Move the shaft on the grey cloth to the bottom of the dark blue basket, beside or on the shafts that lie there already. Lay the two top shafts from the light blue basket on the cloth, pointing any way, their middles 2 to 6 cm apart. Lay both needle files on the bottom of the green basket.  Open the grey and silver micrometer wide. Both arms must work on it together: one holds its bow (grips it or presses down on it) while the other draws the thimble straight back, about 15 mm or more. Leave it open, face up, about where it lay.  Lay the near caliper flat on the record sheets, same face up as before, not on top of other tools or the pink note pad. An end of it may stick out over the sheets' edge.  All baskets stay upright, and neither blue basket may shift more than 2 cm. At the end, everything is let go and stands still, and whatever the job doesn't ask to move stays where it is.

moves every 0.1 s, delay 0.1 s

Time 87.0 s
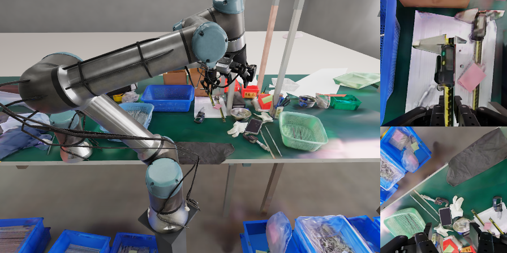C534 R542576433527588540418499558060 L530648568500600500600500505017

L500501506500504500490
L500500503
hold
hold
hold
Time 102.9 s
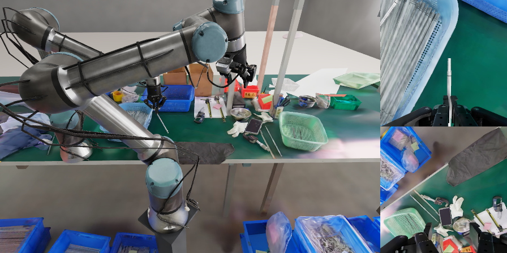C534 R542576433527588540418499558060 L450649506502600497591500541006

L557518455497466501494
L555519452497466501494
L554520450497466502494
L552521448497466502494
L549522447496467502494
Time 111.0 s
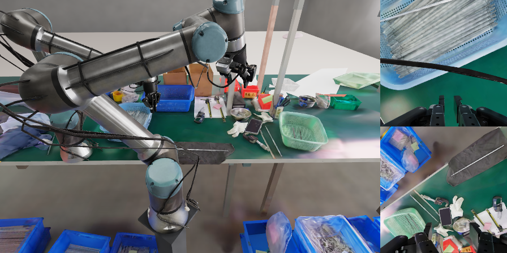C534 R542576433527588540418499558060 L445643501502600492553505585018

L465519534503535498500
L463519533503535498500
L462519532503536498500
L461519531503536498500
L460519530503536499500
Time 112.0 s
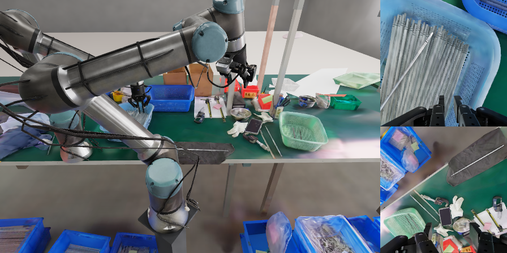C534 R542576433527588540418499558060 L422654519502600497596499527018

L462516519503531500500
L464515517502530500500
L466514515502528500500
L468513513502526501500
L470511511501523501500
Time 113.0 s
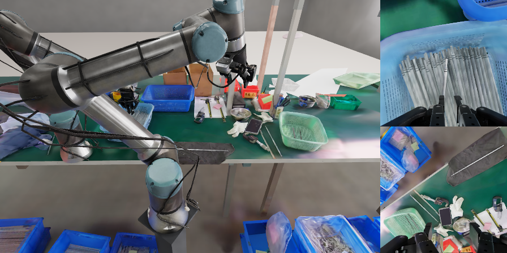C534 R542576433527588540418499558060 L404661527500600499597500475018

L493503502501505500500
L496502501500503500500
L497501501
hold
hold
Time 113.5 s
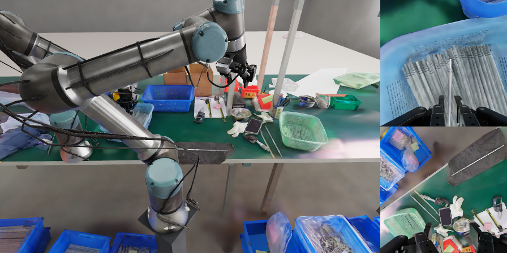C534 R542576433527588540418499558060 L402662528500600500595500469018

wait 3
L501502500
L501502499
L502503499
L502504499
L502504498
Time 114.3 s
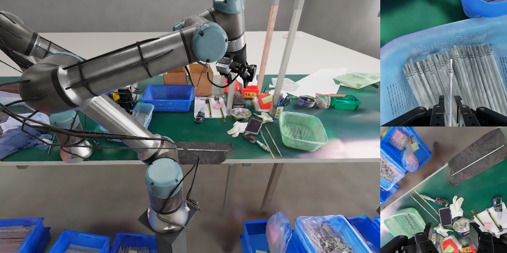C534 R542576433527588540418499558060 L401662528500600500595500469018

L502504498
L502504498
L502504498
L502504499
L501504499
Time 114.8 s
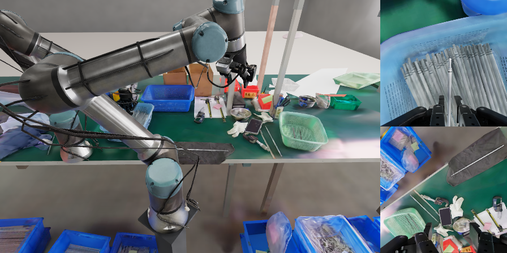C534 R542576433527588540418499558060 L402663528500600500595500469018

L501504499
L501504499
L501504499
L501505499
L501504500
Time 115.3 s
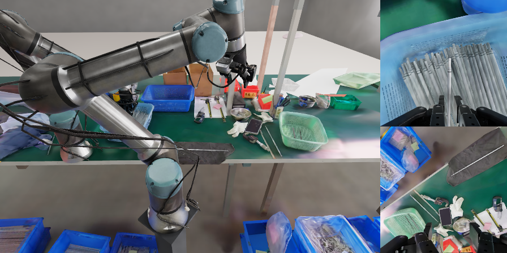C534 R542576433527588540418499558060 L402664528500600500595500469018

L500504500
L500503500
L500503500
L500503499
L500503499
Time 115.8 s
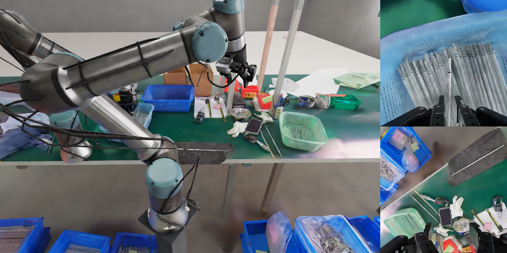C534 R542576433527588540418499558060 L402665528500600500595500469018

L500503499
L500503500
L501503500
L501503500
L501503500
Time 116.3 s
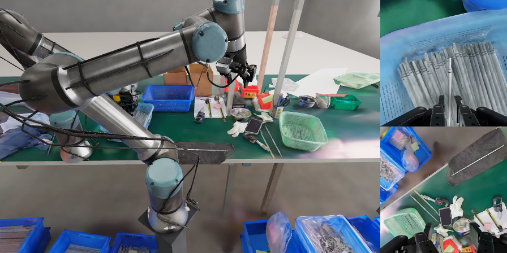C534 R542576433527588540418499558060 L402666527500600500595500469018

L500503500
L500500500
hold
L500499500
L501498500
L501497500
L501497501
L501498500
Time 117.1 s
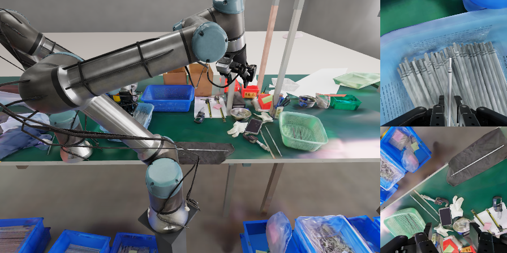C534 R542576433527588540418499558060 L402666527500600499595500469018

L501500500
L501501499
L501502499
L501501499
L500501499
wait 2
L501501500500500500482
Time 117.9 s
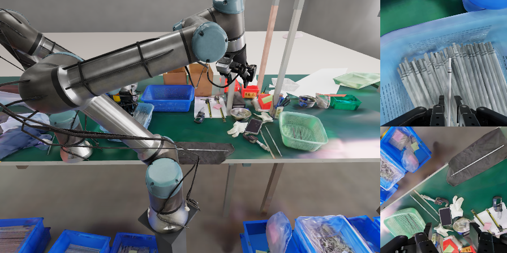C534 R542576433527588540418499558060 L402666527500600500595500469018

L501501500501500500482
L501501500501500500482
hold
L500500500500500500493
L500500500500500500494
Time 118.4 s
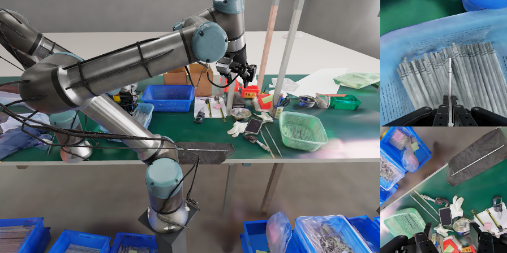C534 R542576433527588540418499558060 L402666527500600500595500469005

L500500500500500500494
L500500500500500500494
L500487500
L501473499
L510455493
L520442487
L534438478
L544438471
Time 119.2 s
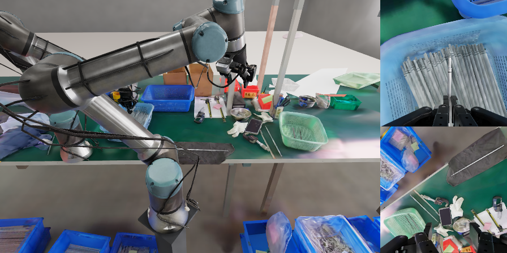C534 R542576433527588540418499558060 L404657526500600500595500469005

L537453475
L527468481
L516481489
L508490494
L504495498
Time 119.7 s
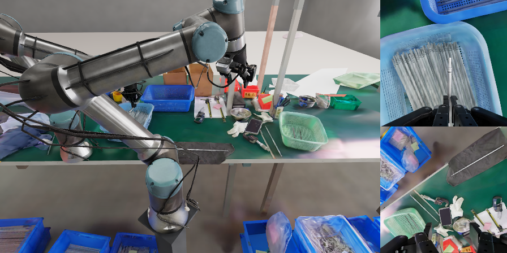C534 R542576433527588540418499558060 L414644520500600500595500469005

hold
L499501501
L498502502
L498503502
L498503503
L498503503
L498503503
L498503503
L498503503
L498503502
L498503502
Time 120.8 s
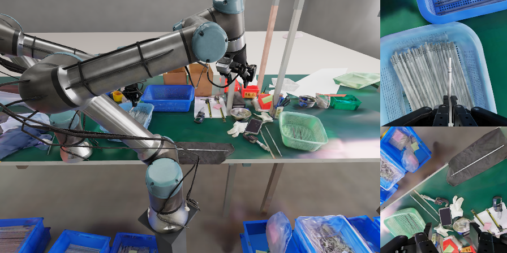C534 R542576433527588540418499558060 L415643519500600500595500469005

L498503501
L498502500
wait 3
L500500500
L503500499500498500494
L507500499500496500494
L512501498500493500494
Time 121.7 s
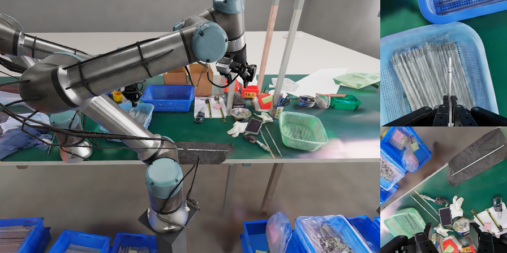C534 R542576433527588540418499558060 L414644519500600500595500470005

L518501497499490500494
L524502495499487500494
L529502493499484500494
L534503491499481499494
L539504490499478499494
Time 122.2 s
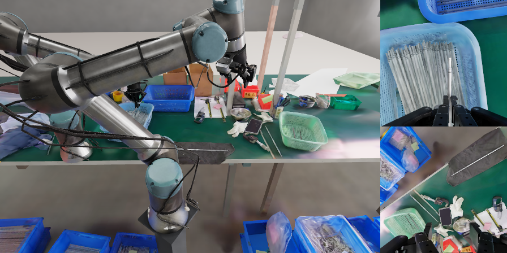C534 R542576433527588540418499558060 L419644518500600499598500480005

L543505488499476499494
L547506486498474499494
L550507483498472500494
L553508480498470500494
L555510478498469500494
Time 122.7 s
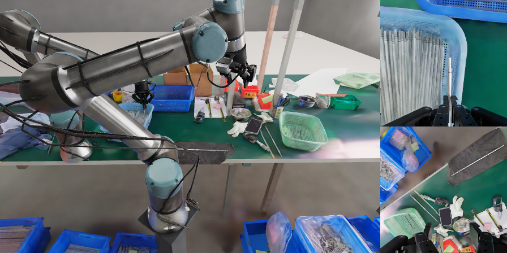C534 R542576433527588540418499558060 L432646515501600498600499506005

L557511475498467500494
L558512472498466500494
L559514469497465500494
L559515467497465500494
L559517464497465501494
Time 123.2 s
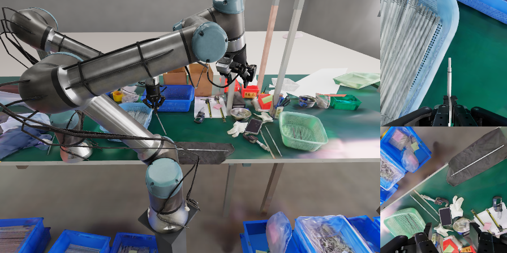C534 R542576433527588540418499558060 L449649507502600497592500539005

L558518462497464501494
L557519460497464502494
L555520458497465502494
L554521457497465502494
L551521456497466502494
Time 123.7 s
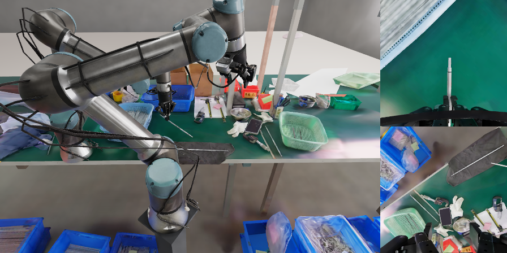C534 R542576433527588540418499558060 L465655496502600494571502570005

L549522455497467502494
L546522455497468502494
L543522455497469502494
L539521456497471502494
L536521458497473503494
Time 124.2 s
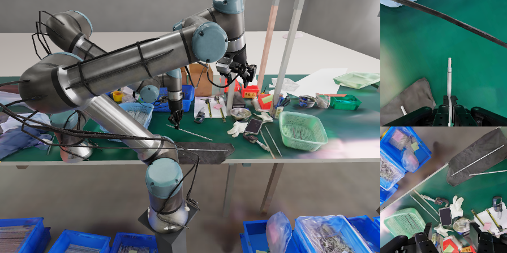C534 R542576433527588540418499558060 L480661483502600492543506590005

L532520460497475503494
L529518463498477503494
L525517466498479502494
L522515470499482502494
L518513474499485502494
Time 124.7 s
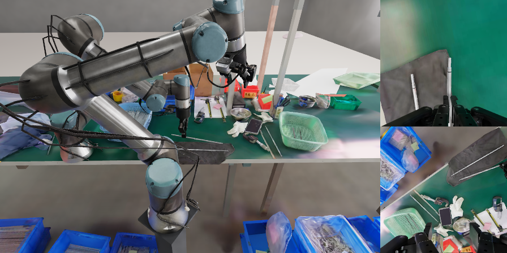C534 R542576433527588540418499558060 L489667472502600490519509598005

L514510479499488501494
L510507484499492501494
L507504489499495500494
L504502493
L503501496
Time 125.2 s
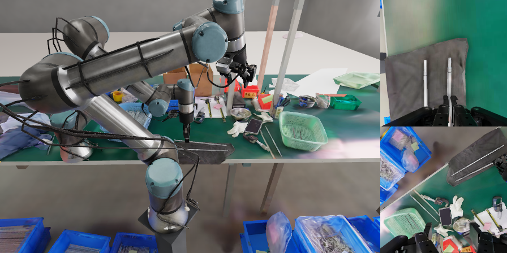C534 R542576433527588540418499558060 L492670466502599490507510599005

L502501497
L501501498
L501500498
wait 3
L501505499
L501512499
L501516499
L500515499
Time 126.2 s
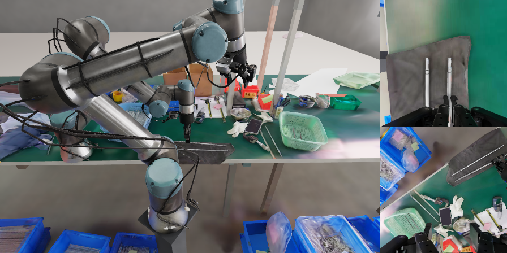C534 R542576433527588540418499558060 L493671466502599489506511599005

L499511500
L499507500
L499504500
L499503500
L499502500
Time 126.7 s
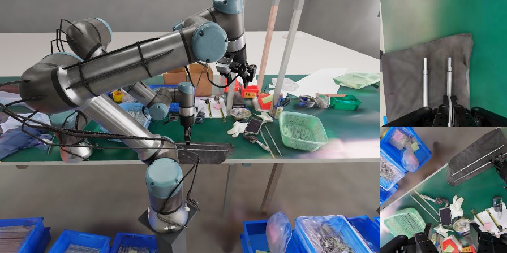C534 R542576433527588540418499558060 L493674466502599489506511599005

hold
L499501500500500501514
L499500500500500501512
L499500500500500501512
L500499500500500500512
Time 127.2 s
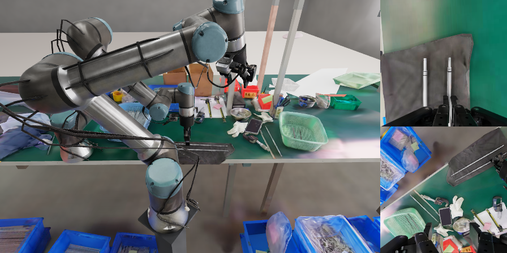C534 R542576433527588540418499558060 L493675466502599489506511599009

L500486501500500500506
L499473503
L490458514
L482446525
L472441538
